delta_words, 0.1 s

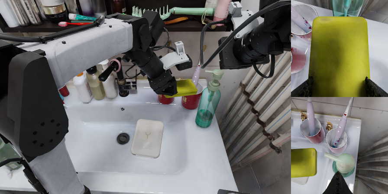R 204 256 379, -7 76 65, 100 1 9, 0. L 72 358 395, 56 82 9, 18 -1 -98, 54. Camera 568, -2 71 70, 100 3 0

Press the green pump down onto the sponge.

R right 0 L right 6 down 4 away 6 tipaway 0 close 6
